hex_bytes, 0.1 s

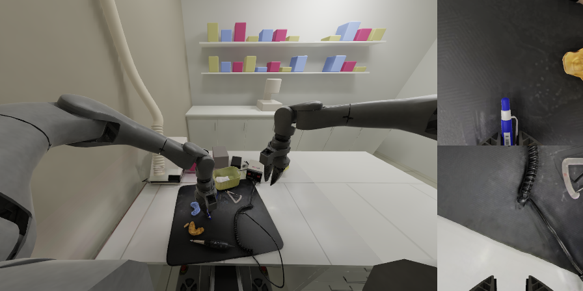R 256 467 442, 0 100 0, -53 0 85, 23. L -60 622 378, 0 100 0, -92 0 -39, 10. Base. Camera 646, 0 50 86, 100 0 0

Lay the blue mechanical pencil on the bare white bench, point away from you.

800800800800800800CF87F07F87318037FA7F7FFF800800800
